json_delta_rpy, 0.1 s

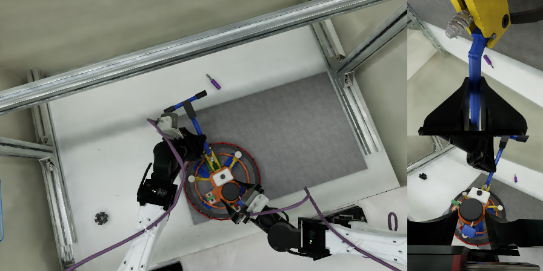R 201 -3 148, 79 55 -26, 58 -82 1, 63. L 382 38 143, 64 -60 -47, 25 75 -61, 14. Camera 233 70 956, 18 -5 -98, -28 -96 0

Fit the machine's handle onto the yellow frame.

{"right": {"grip": 0.26}, "left": {"position": {"x": 0.2, "y": 0.2, "z": -0.3}, "rotation": {"roll": 0.1, "pitch": 0.1, "yaw": -0.1}, "grip": 0.00}}
